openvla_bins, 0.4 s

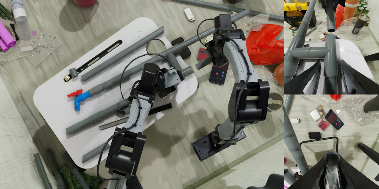R 286 -148 1263, 1 13 99, 47 87 -12, 25. L 125 -64 1279, 66 -28 69, 46 88 -8, 50. Camera 1285, 0 -14 -99

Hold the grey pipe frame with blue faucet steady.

123 132 133 128 129 127 0 128 127 128 128 128 128 131
